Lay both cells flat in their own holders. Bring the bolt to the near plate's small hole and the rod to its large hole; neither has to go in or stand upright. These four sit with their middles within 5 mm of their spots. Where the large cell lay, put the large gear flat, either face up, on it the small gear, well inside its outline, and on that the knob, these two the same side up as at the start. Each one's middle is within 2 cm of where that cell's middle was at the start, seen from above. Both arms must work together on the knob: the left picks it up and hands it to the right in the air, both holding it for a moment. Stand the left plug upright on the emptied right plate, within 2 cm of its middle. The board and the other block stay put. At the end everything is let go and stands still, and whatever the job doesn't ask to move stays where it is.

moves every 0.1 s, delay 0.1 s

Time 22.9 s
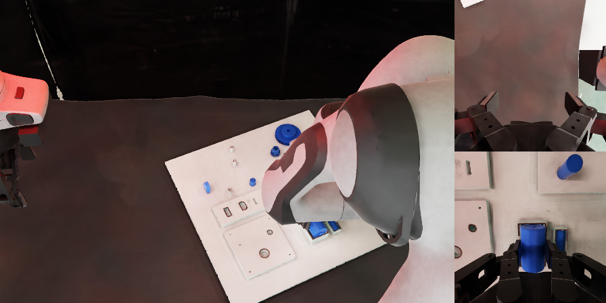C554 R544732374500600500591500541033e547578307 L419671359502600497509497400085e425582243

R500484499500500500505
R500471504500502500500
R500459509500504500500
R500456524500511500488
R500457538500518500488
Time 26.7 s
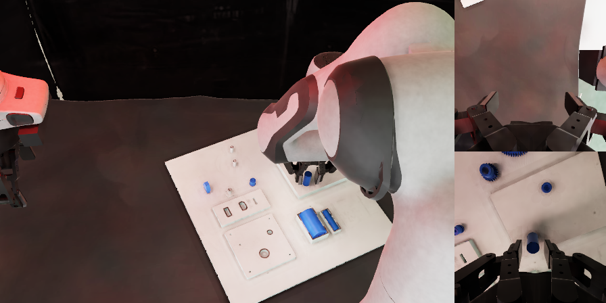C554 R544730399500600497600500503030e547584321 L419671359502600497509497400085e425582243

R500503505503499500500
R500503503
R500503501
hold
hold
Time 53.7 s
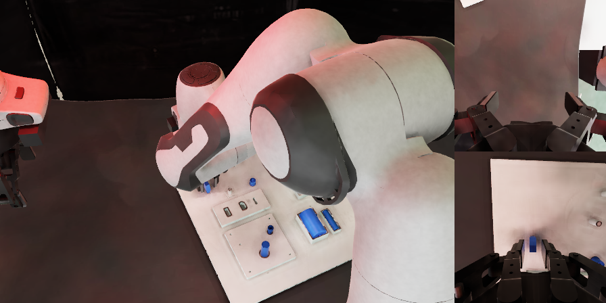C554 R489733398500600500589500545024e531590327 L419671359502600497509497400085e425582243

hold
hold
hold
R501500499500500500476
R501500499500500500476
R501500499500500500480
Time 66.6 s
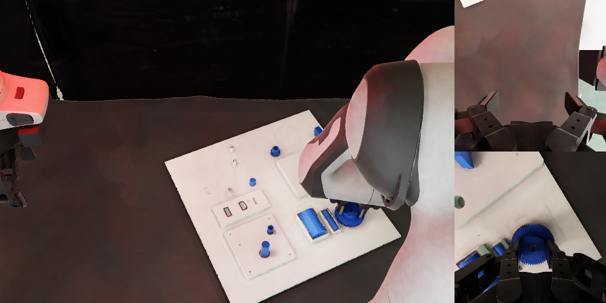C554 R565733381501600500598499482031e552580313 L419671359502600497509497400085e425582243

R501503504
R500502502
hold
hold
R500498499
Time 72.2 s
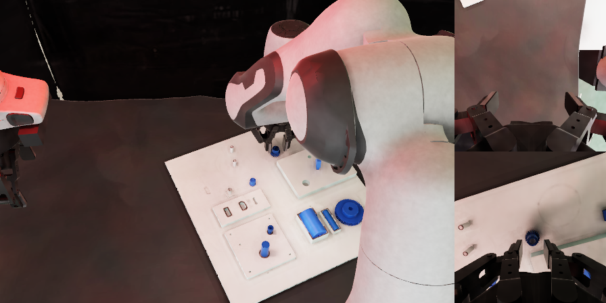C554 R528732421501600497599500514029e542593335 L419671359502600497509497400085e425582243

R499506505503500501500
R500503506503500501500
R500503506503500501500
R500503504
R500503502
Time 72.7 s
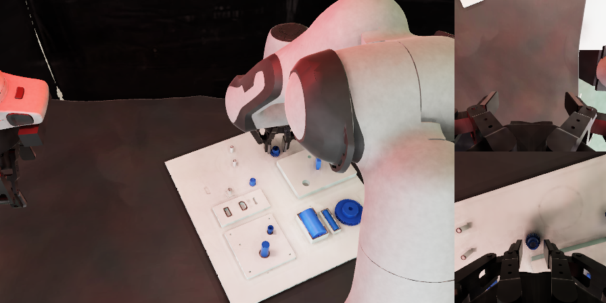C554 R528733422501600499599500514029e542594336 L419671359502600497509497400085e425582243

R501502500
hold
hold
hold
hold
R500499499500500500471
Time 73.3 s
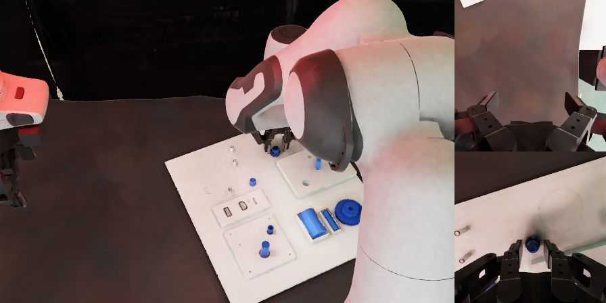C554 R528734423500600500599500514029e541595336 L419671359502600497509497400085e425582243

R500500499500500500471
R500499499500500500475
R500499499500500500484
R500492499500500500486
R500485499500500500486
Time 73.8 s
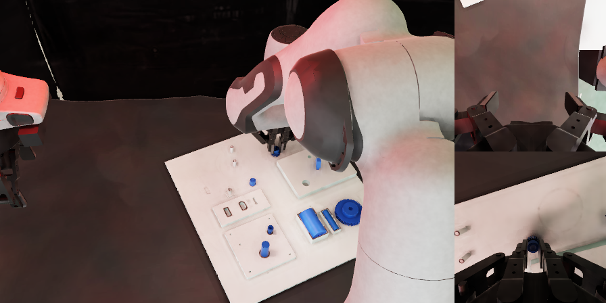C554 R528734423500600500599500514014e542594336 L419671359502600497509497400085e425582243

R502470496500500500486
R505458493500501500490
R514454480499503500490
R523454467498506500490
R534467452497508500490
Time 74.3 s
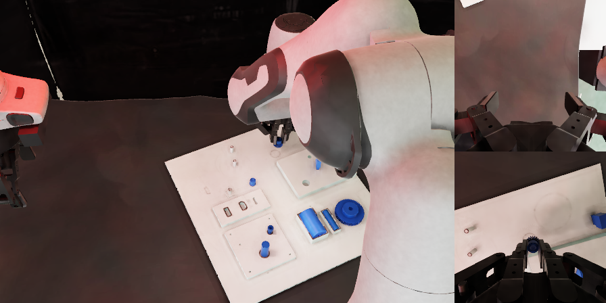C554 R530725423500600502599499513014e543590331 L419671359502600497509497400085e425582243

R541479442497510500490
R546488433497512501490
R548493430498513501490
R548494431500513501490
R547493433501513501490
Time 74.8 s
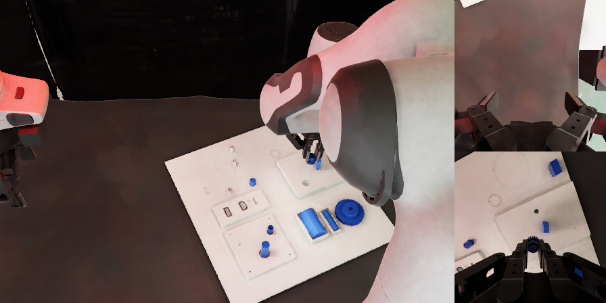C554 R547720405501600499600499499014e547582317 L419671359502600497509497400085e425582243

R541496439501511501490
R536499445501510501490
R526508458501507501490
R518516468501505501490
R509520481
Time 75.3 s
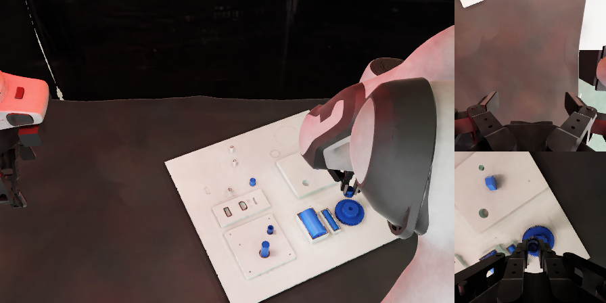C554 R564722386500600499599499485014e551578306 L419671359502600497509497400085e425582243

R503521490
R500517497
R500513501
R500508502
R499505502
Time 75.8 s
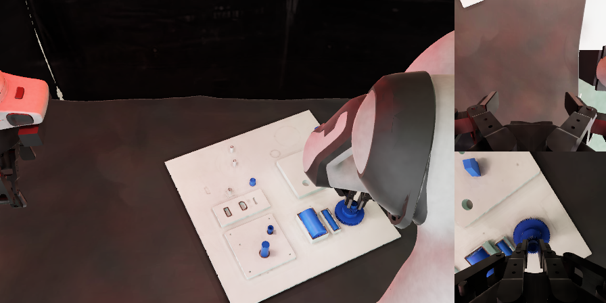C554 R566727382500600500598500483014e552578308 L419671359502600497509497400085e425582243

R499503502
R499502503
R499502502
R499502502
R499502502
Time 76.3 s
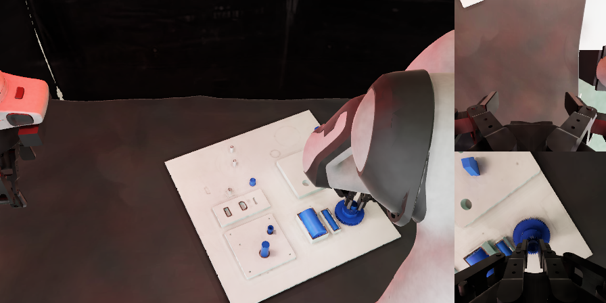C554 R566728382500600500599500483014e552579308 L419671359502600497509497400085e425582243

R499502503
R499501503
R499500503
hold
hold
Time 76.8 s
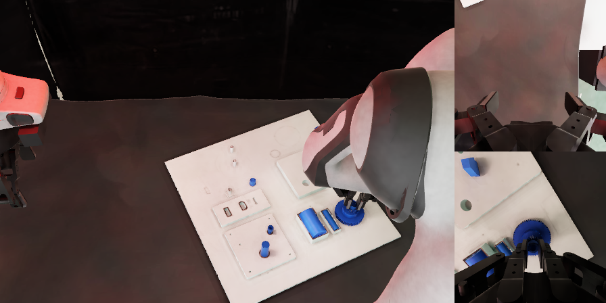C554 R566728383500600500599500483014e552579309 L419671359502600497509497400085e425582243

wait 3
L501501501e500500501
L503502503500498500500e499498504
L507505507500495500500e497496509
L512509512500491501500e495493515
L519514518500488501500e493490524
L526519523500486501500e491487532
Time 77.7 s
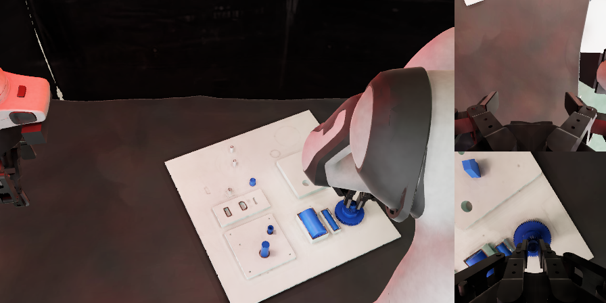C554 R565728383500600500599500483014e552579309 L420671360502600498514497401085e424582244

L531524526499484501500e492485540
L535527528499481502500e493484546
L539530530498479502500e495484552
L543532531499478502500e498485556
L546534531499477502500e501486560
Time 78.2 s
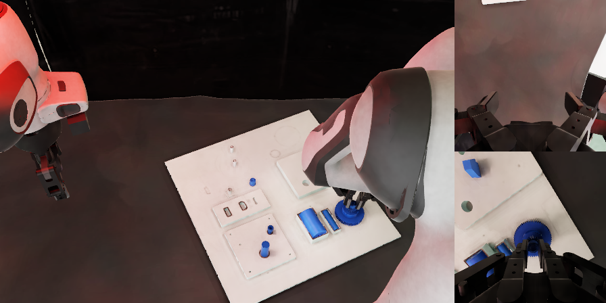C554 R565728383500600500599500483014e552579309 L430679367502600499535498406085e421578254

L549537529499476502500e505488562
L551539526499475502500e509491563
L553541523499475502500e513494563
L554543520499475502500e516497562
L554544517499475501500e519499560
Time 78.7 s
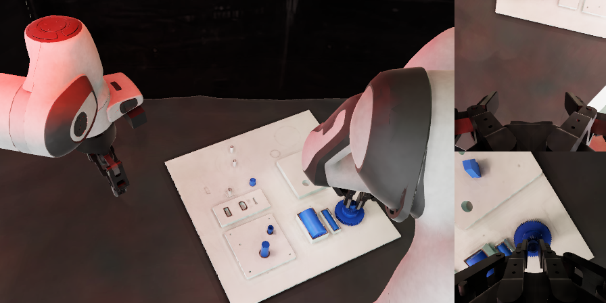C554 R565728383500600500599500483014e552579309 L448691374501600500562499422085e422575271

L553544514500476501500e522502558
L551543511500477501500e525504554
L549542507500478501500e526506550
L546540505500479501500e526508545
L542537503500481501500e525509541
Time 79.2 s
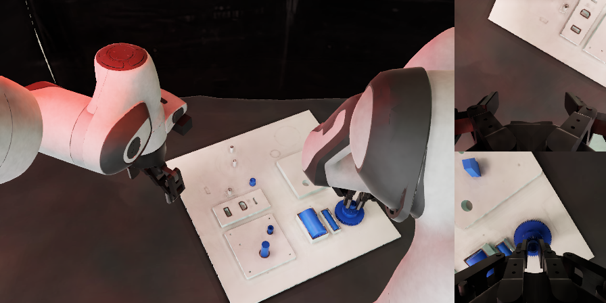C554 R565728383500600499599500483014e552579309 L466705377500600500582500443085e427575287

L537534502500484501500e524509536
L531529502500487501500e521509531
L525524502500490500500e518508525
L518518504500493500500e514507519
L511512505501495501500e510505514
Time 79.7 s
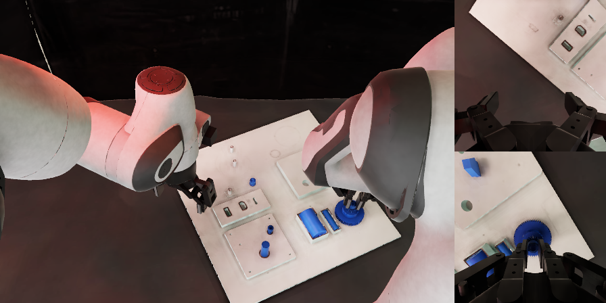C554 R565728383500600499599500483014e552579309 L477715375500600499591499458085e433577296

L506508506501497501500
L504506506
L503505506
L503505506
L502505505
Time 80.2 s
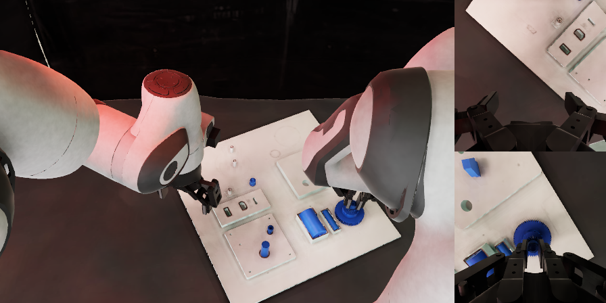C554 R565728383500600499599500483014e552579309 L479716375500600500592500461085e435578298

L502505504
L501503502
hold
hold
hold
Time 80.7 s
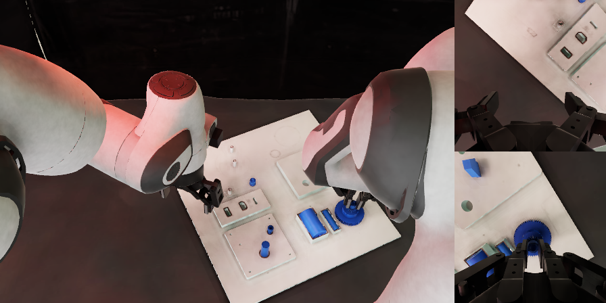C554 R565728383500600500599500483014e552579309 L479717377499600500592501461085e436578300

hold
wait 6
R500501499500500499514
R500501499500500499514
R500501499500500499514 L499496499
R501500499500500499507 L499493499
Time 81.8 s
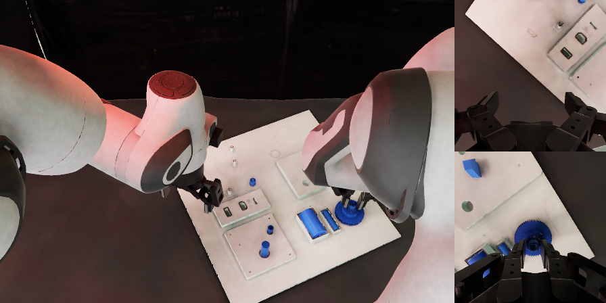C554 R565728383500600500598500483024e552579309 L479717377499600500592501461085e436578300

R502495499 L499489499
R502490499 L499485498
R500475499499502499500 L500486498497498501460
R498461500497505499500 L502488499495495502460
R492448502492515497500 L514492508488485503460
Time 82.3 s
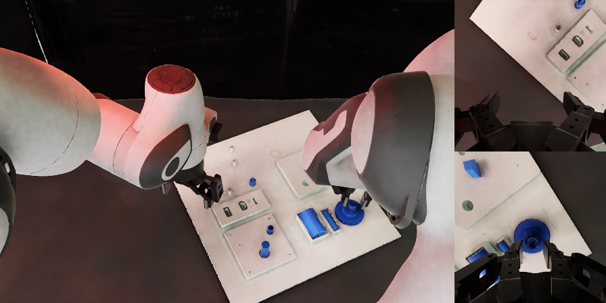C554 R565725382500600498598499481028e552578306 L480714377500600501592501462077e435578299

R488439504488525496500 L525496516482476505460
R482440507482537496500 L541499527474466504460
R478446509477545496500 L555505536467458503468
R474464511471554500500 L564513544462453499478
R469481514468561504500 L569519549459450495487
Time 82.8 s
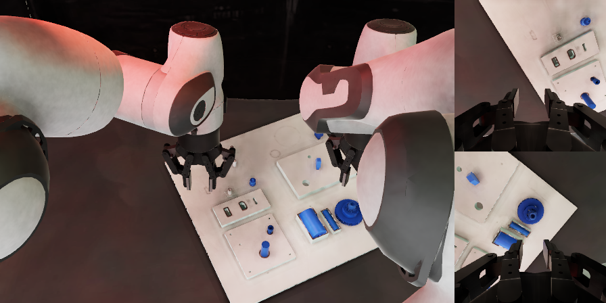C554 R560704380500597477583487445028e551576297 L488708382500597477600500498030e440583308

R467497518467566511500 L566530551461452491500
R468508521467568516500 L563538550463454487500
R473511522470567520500 L553543542470462486500
R476510522474566522500 L546543533476470486500
R479506520480559522500 L534533521484482489500
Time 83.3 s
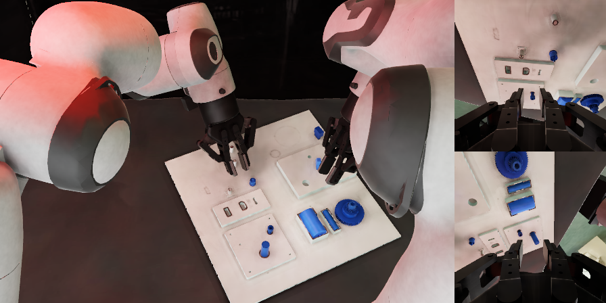C554 R546700382456580459519464409028e553580311 L506718398532580449584500554022e448602334

R481502518485553520500 L526521513490490492500
R485500513491539516500 L520507508494495494500
R488499509494528511500 L516498505495497494500
R492500506498517507500 L514494504496497494500
R495500506500510503500 L511494503496498494500
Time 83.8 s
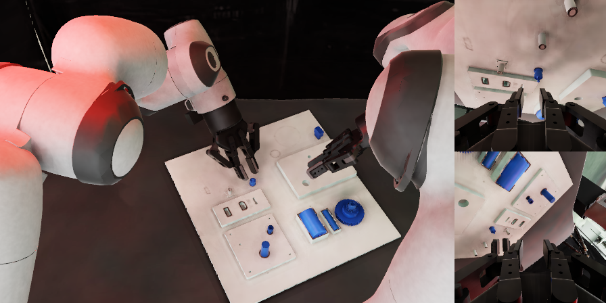C554 R540701386423561480479447418028e557582315 L511727401541575447578502563022e449612342

R498499506501506501500 L510496502496498494500
R501499506502504500500 L510497502496498494500
R501500506502504500500 L508499502497498495500
R501500506502503500500 L505501502498499497500
R501501505502503500500 L503501501
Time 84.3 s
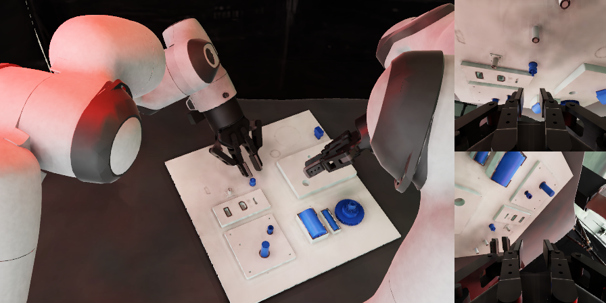C554 R539700386421559483476445420028e557581315 L513725402545571446576501565022e448613343

R501501503
R500501502
hold
hold
hold
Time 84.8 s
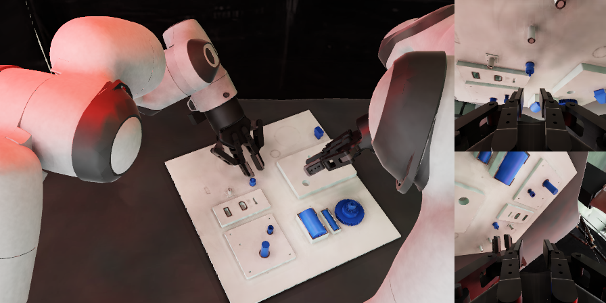C554 R539701387421560486474446420028e557581314 L514726402546570446576500565022e448615344

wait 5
L498504499
L497509499
L497515499
L497519499
L497519500
L498516502
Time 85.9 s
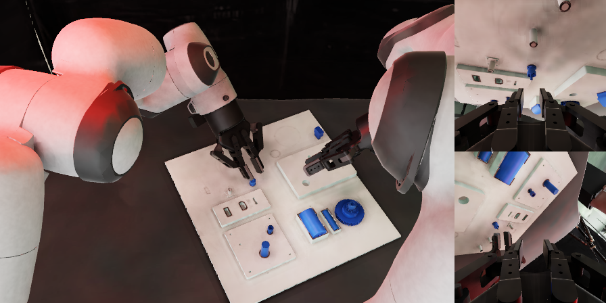C554 R539701387421560486474447419028e557581314 L514728401546570445577501564022e448615344

L499511504
L500507505
L500505506
L500505506
L500504504
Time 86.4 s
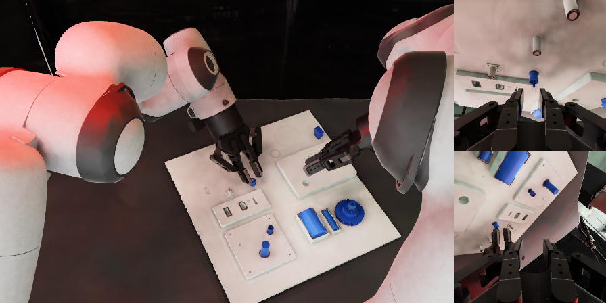C554 R539701387421560486474447419028e557581314 L514730401545570445577501564022e448617345

L500504503
L500503501
hold
hold
hold
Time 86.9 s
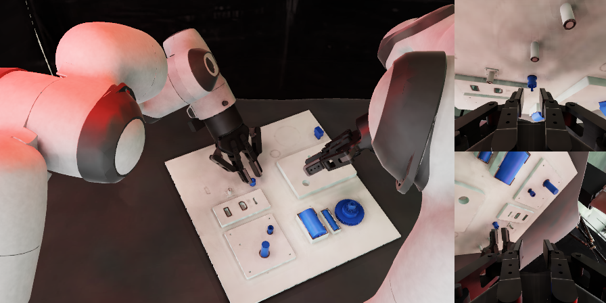C554 R539701387421560486474447419028e557581314 L513732402546571446576500565022e448617345

hold
hold
L501499500500500500478
L501499500500500500478
L501499500500500500482
L500499500500500500491
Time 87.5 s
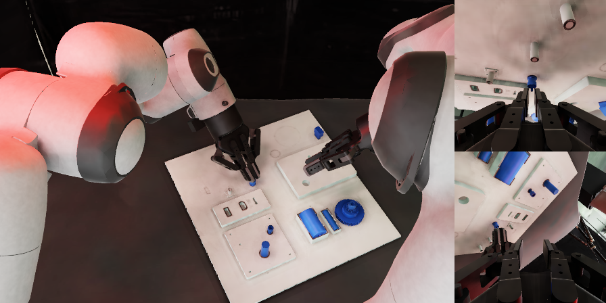C554 R539701387421560486474447419028e557581314 L513732402546571446576500565006e448617345

L500492500
R499501500 L500484500
R490506505 L497470500495493506500
R481511511 L493456498490486510497
R466520519 L488449496482477516497
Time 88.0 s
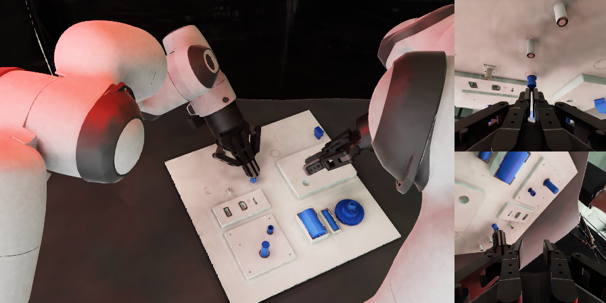C554 R539701388421559486474447419028e557581315 L514729403546571447574502567003e448616345

R453529525 L484449495476471520497
R447533528 L482462493472468521497
R446535531 L482477492470467520497
R456530528 L485489490473472515497
R467524526 L488495489477478511497
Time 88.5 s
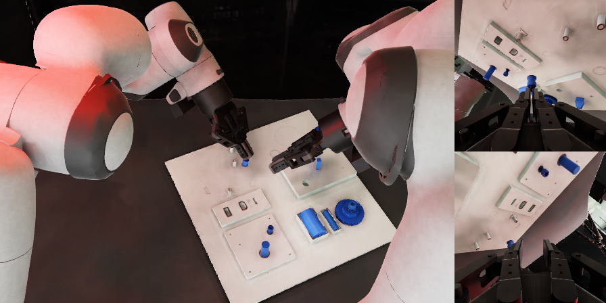C554 R522709394421559487474447419028e554584322 L509715405552565445542536583003e446611342

R482515519 L491497489484486507497
R492508514 L494497490489492504497
R497504511 L496497491493496503497
R498502509 L497496491494498502497
R498502508 L497496491495499501497
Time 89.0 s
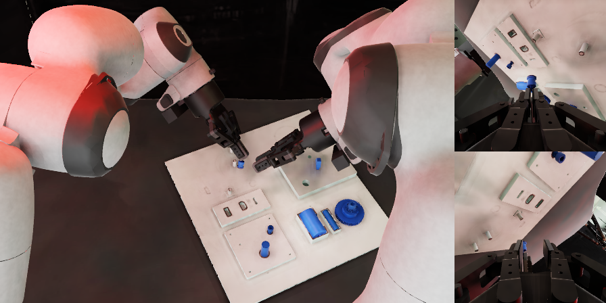C554 R516713398421559486475447419028e552588327 L508715404556561444527550582003e444611343

R498502506 L497497492496499501497
R497502504 L497497494497499501497
R497502502 L498498495
R497501500 L498497497
L499497498
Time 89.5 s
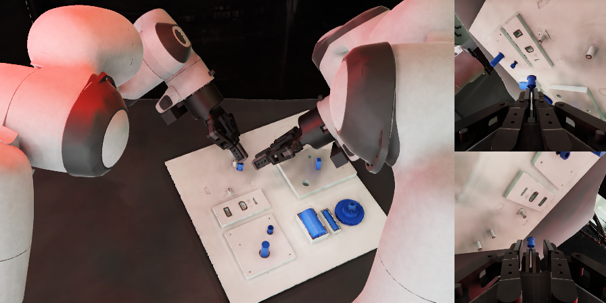C554 R516714400421560486474447419028e552588328 L507715403556560443526553581003e444611343

L500497499
L500497499
L501497499
L501498499
hold
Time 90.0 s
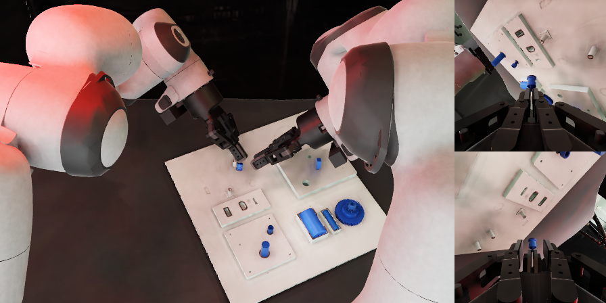C554 R515714400421560486474447419028e551588329 L507714402556560443526553581003e444611342

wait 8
R498501499
R494503498
R489506498
R484509497
R483510496
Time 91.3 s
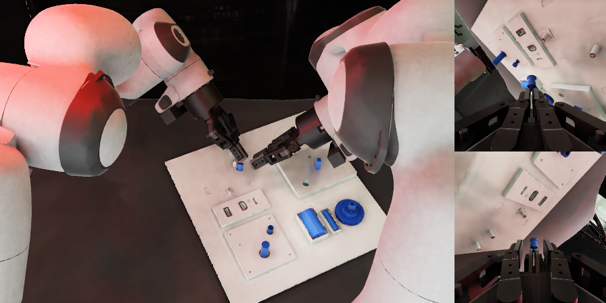C554 R514714400421560486474447419028e551588329 L507714402556559443526553581003e444610342

R483511496
R488510497
R492509498
R495508499
R497507499
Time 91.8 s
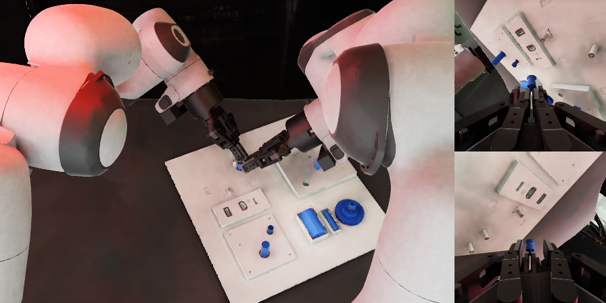C554 R510716399421560486474447419028e550589329 L507714402556560443526553581003e444610342

R497506499
R497506499
R497506499
R497505499
R498504499
R499502500
hold
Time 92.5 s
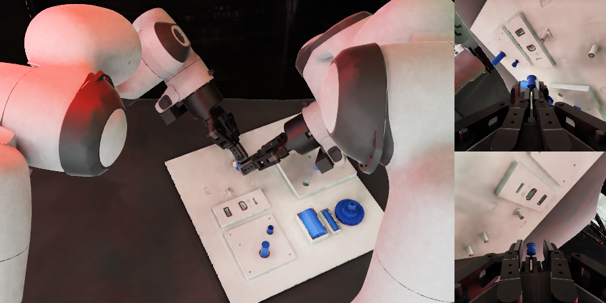C554 R509717399421560486474446420028e550589330 L507714402556560443526553581003e444610342

hold
hold
hold
R500499501500500500472
R500499501500500500472
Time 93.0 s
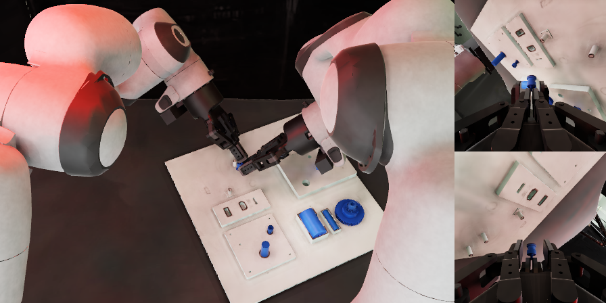C554 R509718399421560486474447419026e550589330 L507714402556560443526553581003e444610342

R500499501500500500476
R500499500499500500485
R499498499499500500488
R499498499499500500488
R499498499499500500488
R499498499
R499498499
R499498499
R499498499
R499498499
R499498499
R499498499
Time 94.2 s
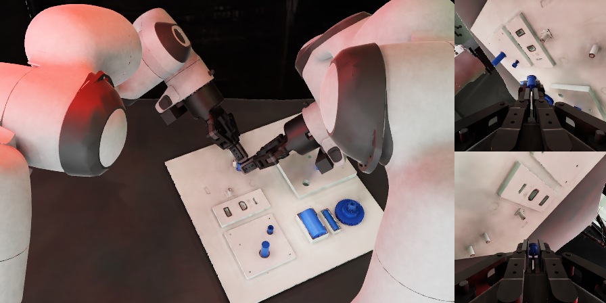C554 R509718399421560486474447419012e550589330 L507714402556560443526553581003e444610342

R499498499
hold
hold
hold
hold
L500501500500500500521
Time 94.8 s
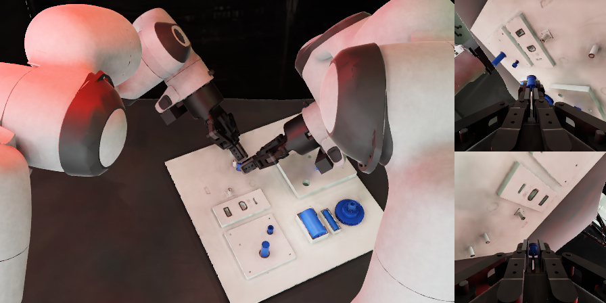C554 R509718399421560486473446420012e549589330 L507714402556560443526553581003e444610342

L500501500500500500521
L500501500500500500518
R502501501 L500500500500500500509
R505502502 L498496501
R505503502 L496493503
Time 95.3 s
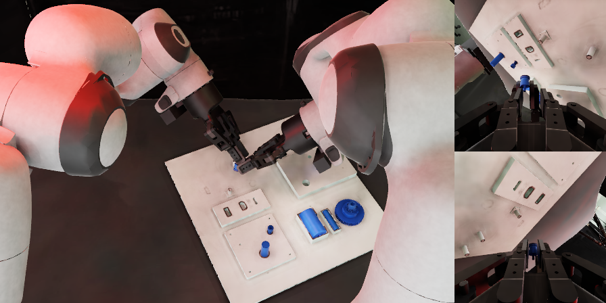C554 R508717398421560485475446420012e549589330 L507714403556560443525553581024e443610342

R507502502501500499490 L489488513
R508502501 L482483522
R520503497505494499490 L476482532
R531503493508489498490 L474483539
R548503488513483498490 L477489540
R560501484517478498490 L481494538
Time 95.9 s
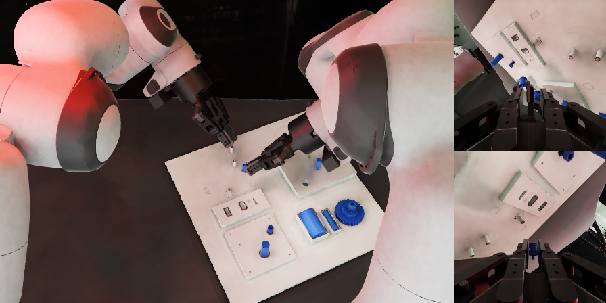C554 R514717397424563483478450416012e550589329 L500710412557561445525551582024e441613345

R572500481520474500490 L487498531
R578500479523471501490 L492499524498502500500
R580500478524469503490 L496499515498502500500
R579501477524468505490 L499497508
R573501479522469506490 L500496504
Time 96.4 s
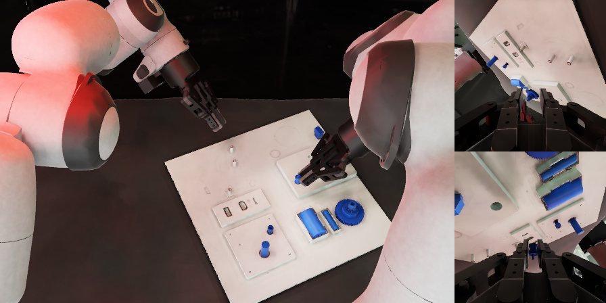C554 R542717391433570476507473404012e557588327 L495710421557560445525552582024e438621350

R567501481520471507490 L500494502
R554506486517475507490 L499493501
R543511489514479507490 L499493500
R526519494509485506490 L499495500
R513525497505490505490 L499497500
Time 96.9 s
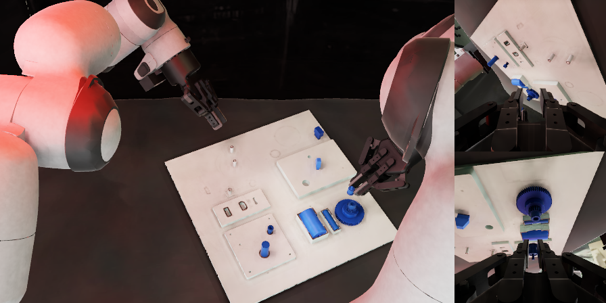C554 R566716384437573473536496407012e563588326 L495709422556560443526552581024e438623351

R504524500502493504490
R502520501501495503490
R501515503501496502490
R501511503501496502490
R501509503502497502490
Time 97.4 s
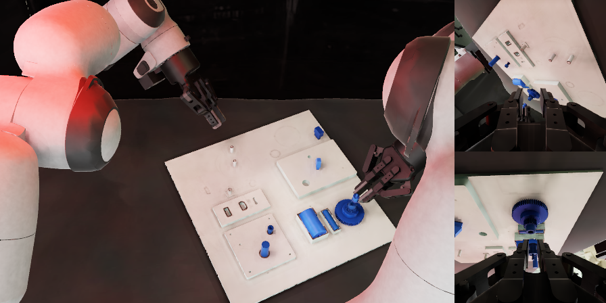C554 R568721383437572471540498408012e565591329 L495709422556560443526553581024e438624351

R501509503502497502490
R501509502502497502490
R500508502501497502490
R500506502
R501504502
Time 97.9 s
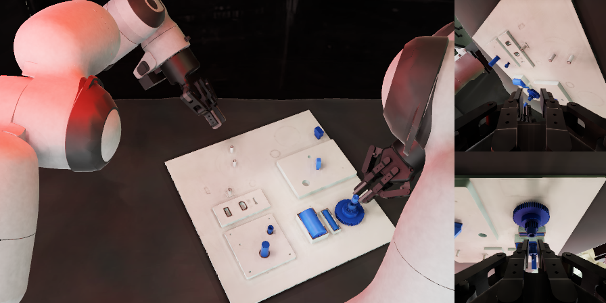C554 R568723384437571470543499410012e565592330 L495709422556560443526553581024e438624351

hold
hold
R500497499
R499497499
R498497499
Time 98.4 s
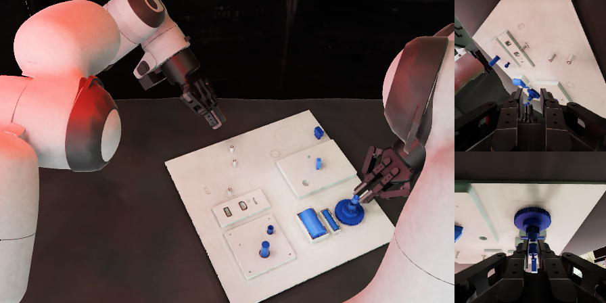C554 R569724384436571470543500410012e566593332 L495709422556560443526553581024e438624351

R498497499
R498497499
R499497499
R499498499
R500498499
R499499499
hold
R499502498
R499503498
R499505498
R499507498
R499507498
R499508498
R499508498
R499508498
R499508498
R499508498
R499507499
